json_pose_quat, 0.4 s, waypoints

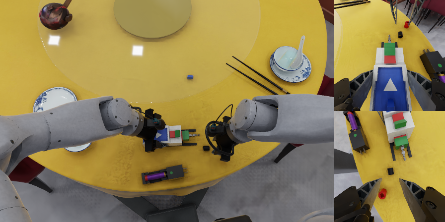R 274 -176 48, 3 27 -96, 93 -35 -7, 41. L 344 -20 28, -9 -58 -81, -99 15 0, 62. Camera 104 19 856, 37 -7 -93, -19 -98 0
{"right": {"position": [0.274, -0.176, 0.048], "rotation": [0.102, -0.817, -0.561, -0.087], "gripper": 0.041}, "left": {"position": [0.344, -0.020, 0.028], "rotation": [0.236, 0.619, -0.722, 0.202], "gripper": 0.062}}

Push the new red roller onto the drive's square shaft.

{"right": {"position": [0.267, -0.186, 0.049], "rotation": [0.061, -0.916, -0.396, 0.028], "gripper": 0.042}, "left": {"gripper": 0.050}}
